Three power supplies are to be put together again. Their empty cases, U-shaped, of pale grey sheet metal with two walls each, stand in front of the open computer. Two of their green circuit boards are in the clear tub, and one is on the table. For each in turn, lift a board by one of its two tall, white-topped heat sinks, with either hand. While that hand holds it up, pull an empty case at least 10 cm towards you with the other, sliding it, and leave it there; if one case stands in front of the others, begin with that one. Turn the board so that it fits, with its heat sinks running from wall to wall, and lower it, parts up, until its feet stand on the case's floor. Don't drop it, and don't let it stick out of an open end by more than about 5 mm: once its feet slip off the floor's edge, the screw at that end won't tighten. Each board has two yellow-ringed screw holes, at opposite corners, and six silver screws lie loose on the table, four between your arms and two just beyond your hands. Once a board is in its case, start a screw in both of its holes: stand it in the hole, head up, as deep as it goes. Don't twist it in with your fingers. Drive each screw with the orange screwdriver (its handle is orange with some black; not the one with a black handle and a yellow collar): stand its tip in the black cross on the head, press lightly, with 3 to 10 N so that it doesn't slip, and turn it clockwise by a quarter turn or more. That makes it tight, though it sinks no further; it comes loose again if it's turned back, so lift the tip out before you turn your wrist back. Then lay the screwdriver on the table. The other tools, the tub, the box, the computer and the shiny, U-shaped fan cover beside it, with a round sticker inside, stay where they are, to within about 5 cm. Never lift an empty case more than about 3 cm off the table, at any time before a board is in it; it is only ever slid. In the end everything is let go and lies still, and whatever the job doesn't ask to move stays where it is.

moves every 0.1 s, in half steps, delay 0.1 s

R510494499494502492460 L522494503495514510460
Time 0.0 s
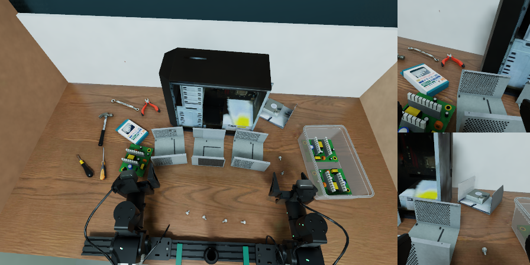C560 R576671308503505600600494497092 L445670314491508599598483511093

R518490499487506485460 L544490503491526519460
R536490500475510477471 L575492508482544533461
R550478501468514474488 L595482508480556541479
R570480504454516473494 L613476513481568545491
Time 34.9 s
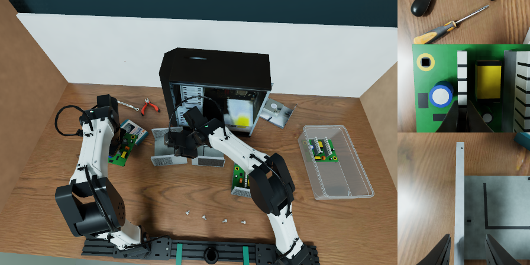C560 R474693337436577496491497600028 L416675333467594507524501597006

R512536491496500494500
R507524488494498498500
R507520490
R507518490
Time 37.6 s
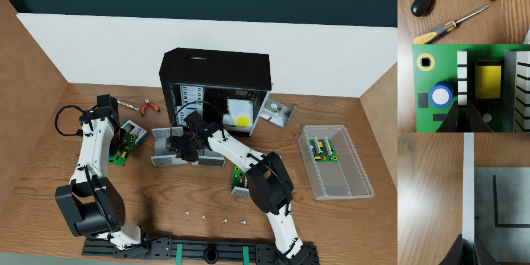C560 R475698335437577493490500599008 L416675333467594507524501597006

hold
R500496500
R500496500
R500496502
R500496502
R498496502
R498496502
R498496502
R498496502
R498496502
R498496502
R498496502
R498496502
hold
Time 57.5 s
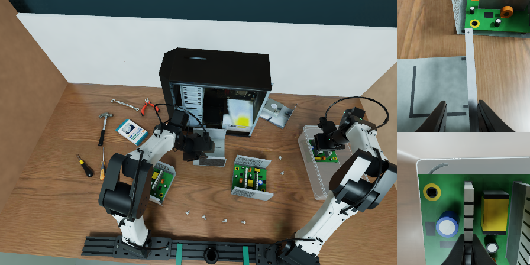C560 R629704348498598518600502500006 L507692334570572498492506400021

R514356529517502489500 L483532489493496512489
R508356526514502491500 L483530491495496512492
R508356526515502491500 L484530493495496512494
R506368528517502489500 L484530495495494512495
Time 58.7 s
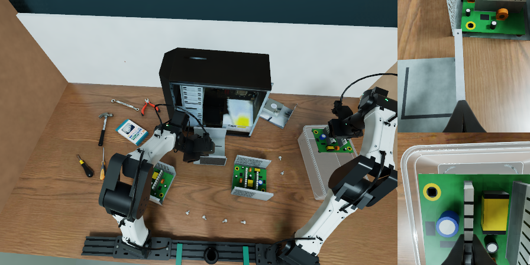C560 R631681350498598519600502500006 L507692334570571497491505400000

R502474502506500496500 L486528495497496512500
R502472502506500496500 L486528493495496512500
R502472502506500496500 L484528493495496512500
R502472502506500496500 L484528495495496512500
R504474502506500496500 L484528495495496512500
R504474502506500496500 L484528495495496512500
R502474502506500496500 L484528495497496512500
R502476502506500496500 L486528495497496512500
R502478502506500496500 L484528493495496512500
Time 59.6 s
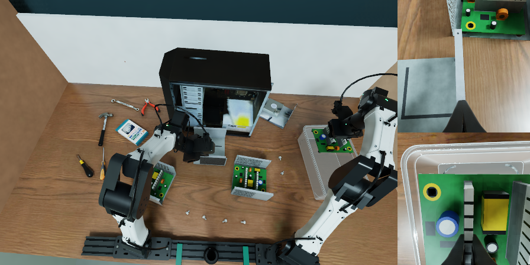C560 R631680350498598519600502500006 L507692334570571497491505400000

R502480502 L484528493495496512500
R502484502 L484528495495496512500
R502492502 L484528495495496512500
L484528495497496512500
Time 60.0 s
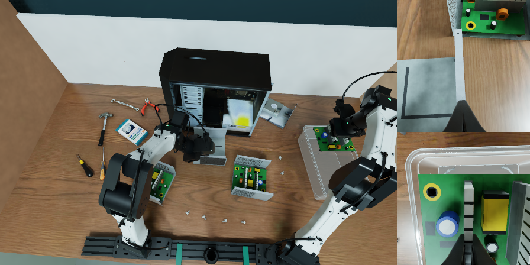C560 R631677350500598522600500500006 L507692334570571497491505400000

L486528495497496512500
L484528493495496512500
R502504500 L484528493495496512500
L484528495495496512500
L484528493495496512500
L484528495495496512500
L484528493495496512500
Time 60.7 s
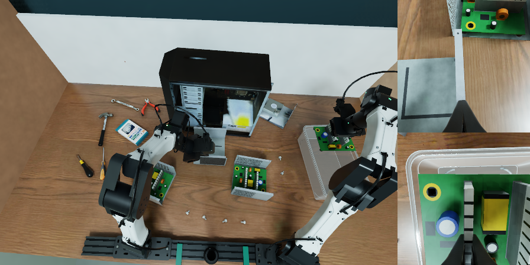C560 R631677350500598522600500500006 L507692334570571497491505400000

L486528493495496512500
L488490505503496510500
L489452517510496507500
L489440519512496507500
L495430518514496503500
L501426520516498497500
L507420520517500491500
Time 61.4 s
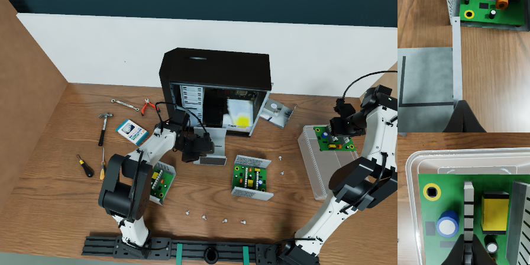C560 R631677350500597522600500500006 L504692333563578497493502400000

L511446509509500489500
L510476497501500490500
L510476497499500490500
L510476495499500490500
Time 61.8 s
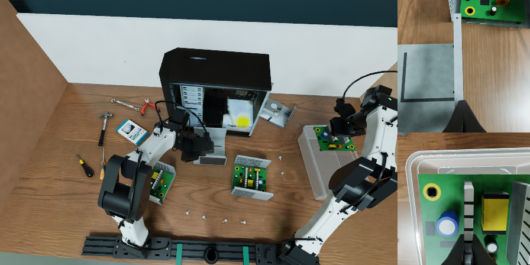C560 R631677350500598522600500500006 L504692333562578497493502400000

L512472497501500490500
L512472497499502490500
L512472497501502490500
L512470501501502490500
L512470501503502490500
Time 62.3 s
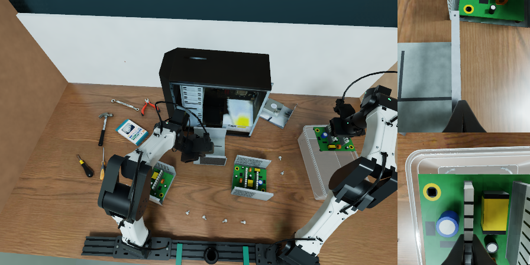C560 R631678350500598522600500500006 L504692333562578497493501400000

L512472503503502490500
L510474503504500492500
L506476506504500494500
L504480506506500498500
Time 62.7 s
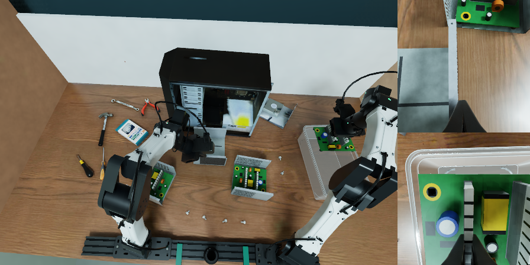C560 R631678350500598522600500500006 L505691332565576495493500400000

L502484508
L500490504
hold
hold
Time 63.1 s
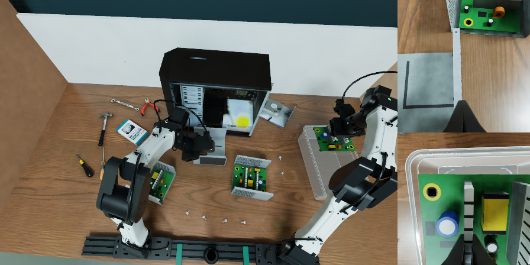C560 R631678350500598522600500500006 L505689333566575497493503400000

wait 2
L498502502500500500540
L498502502500500500540
L500502500500500500528
L500502500500500500509
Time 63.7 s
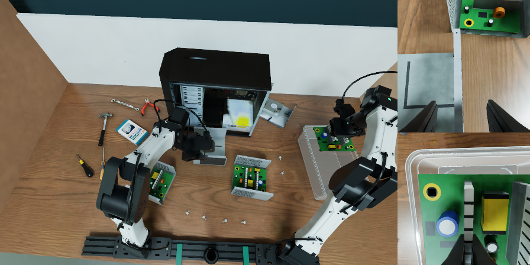C560 R631678350500598522600500500006 L505689333566575497493503400044

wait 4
L498504498
L498504498498498502500
L498518508496496506500
L501534518495494510500
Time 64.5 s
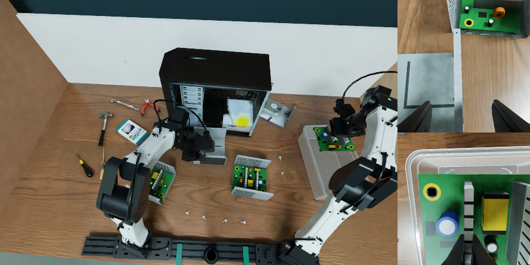C560 R631678350500598522600500500006 L505689333565576498493503400048

L501544518497494510500
L503554518494496508500
L502552508494498506500
L500550502494498504500
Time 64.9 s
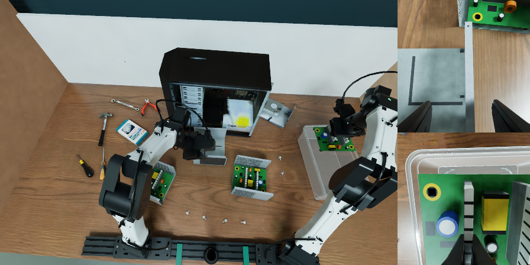C560 R631678350500598522600500500006 L506692336563577499495503400048

L502536496494500500500
L503532486488500499500
L501534484488500499500
L501534484488500499500
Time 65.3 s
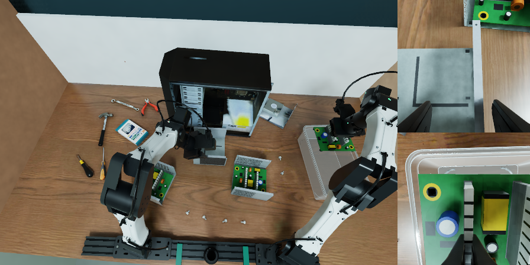C560 R631678350500598522600500500006 L506692337564577501496505400048

L501534484488502499500
L501534484488502501500
L501534484488502501500
L499530486490500501500
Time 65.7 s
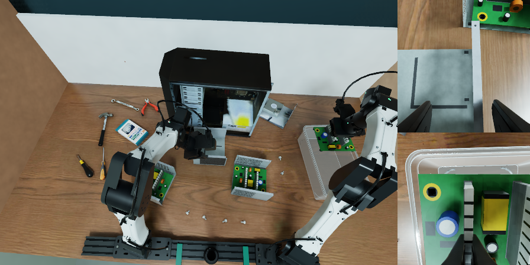C560 R631678350500598522600500500006 L506694336564577499495502400048

L499518490
L502506496
hold
hold
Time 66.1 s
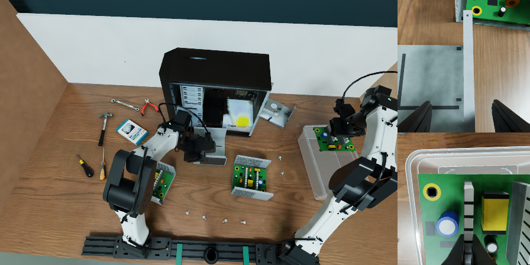C560 R631678350500598522600500500006 L506696335564577497495500400048

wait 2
L498500500500500500495
L498500500500500500495
L498500502500500500491
L500500500500500500491
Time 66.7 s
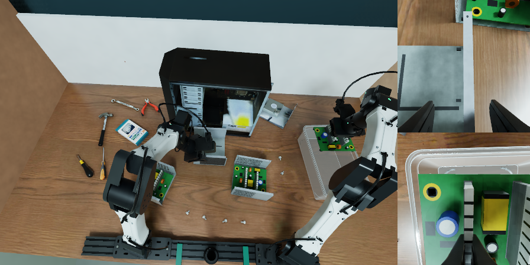C560 R631678350500598522600500500006 L506696335564577497496500400041

L500500500500500500491
L500500500500500500491
L500500502500500500491
L500500500500500500491
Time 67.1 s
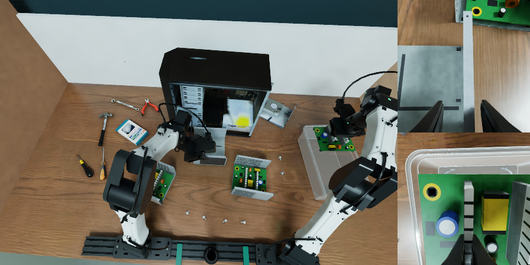C560 R631678350500598522600500500006 L506696335564577497496500400027

L500500500500500500491
L500498500500500500491
L500500500500500500491
L500500500500500500493
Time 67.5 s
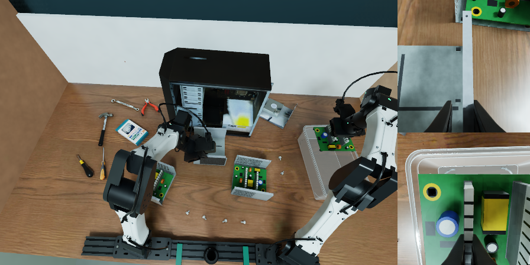C560 R631678350500598522600500500006 L507696335564576497495499400013

L500500502500500502494
L498500502502500502495
L498500502502500502495
L498500502502500502495
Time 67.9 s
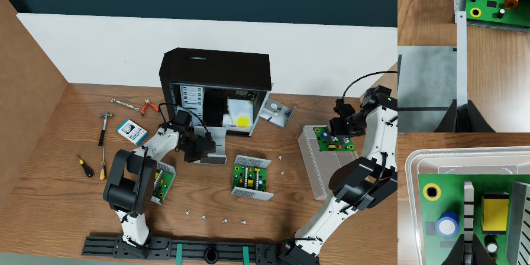C560 R631678350500598522600500500006 L507696335565576496495499400008

L498500502502500502495
L498500502502500502506
hold
hold
hold
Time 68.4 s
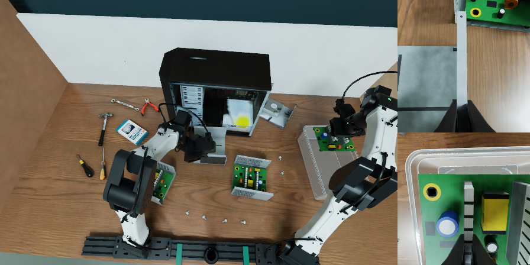C560 R631678350500598522600500500006 L507696335565576496495499400008

hold
L498492502502480504500
L496482502502460508500
L500484492498446508500
L503484486496440506500
L505486486498438502500
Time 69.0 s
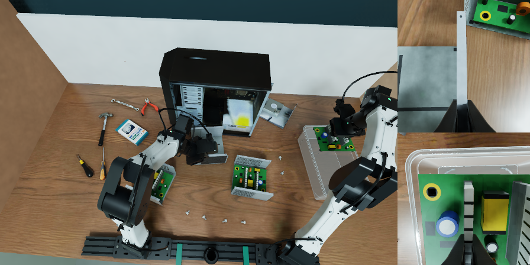C560 R631678350500598522600500500006 L508696333562578510514502401008

L507484486498436500500
L507484486500436500500
L505482488502436498500
L503480490502436496500
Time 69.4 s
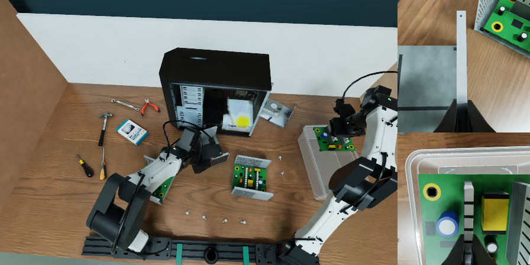C560 R631678350500598522600500500006 L511696329556578528541503409008

L502480492504436496500
L502478494504436494500
L500476496506436494500
L498474498508436492500
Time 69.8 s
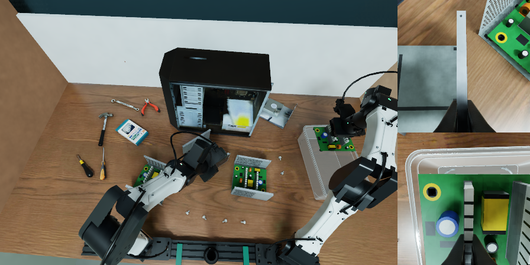C560 R631678350500598522600500500006 L514696325547578542564503423008

L494472498510436491500
L496462504509436489500
L500452508511436487500
L500458506511436489500
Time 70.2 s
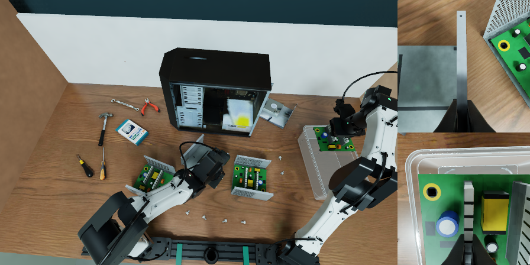C560 R631678350500598522600500500006 L517696321536577553581502442008

L502464504512438491500
L494464494511446489500
L489462487513454489500
L483472483510468493500
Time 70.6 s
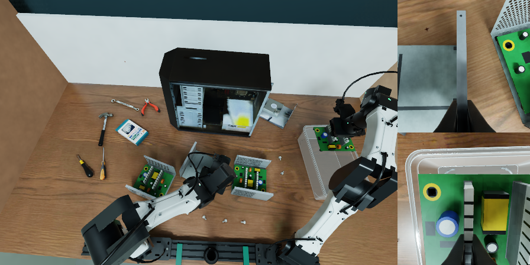C560 R631678350500598522600500500006 L516696316522577560592503462008

L483482479508480498500
L489494489504490500500
L492506492500496502500
L494506496
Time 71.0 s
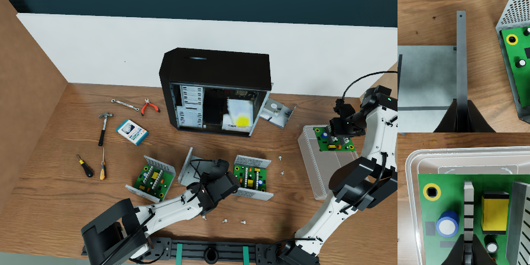C560 R631678350500598522600500500006 L516696313519577561594503467008

L494506496
L494506496
L494506496
L494506496
L494506496
L494506498
L494506498
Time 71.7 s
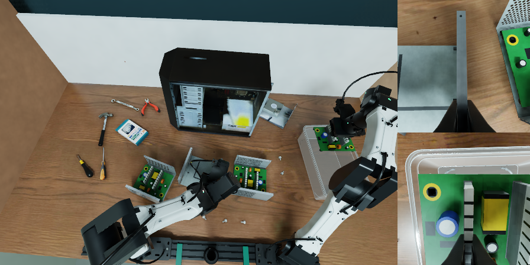C560 R631678350500598522600500500006 L516696313519577561595503468008

L494506498
L494506498
L496506498
R482478493502498500500 L496506498498500502529
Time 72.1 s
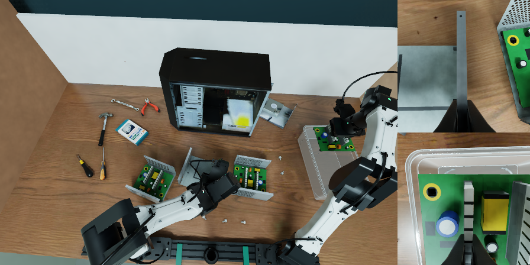C560 R631678350500598522600500500006 L516696313519577562595502468008

R463456486504494498500 L496506498498500502529
R432446476506490498500 L512460507504502494515
R408442469508486496500 L529414518509502485500
R377450461508478498500 L517390521509502483500
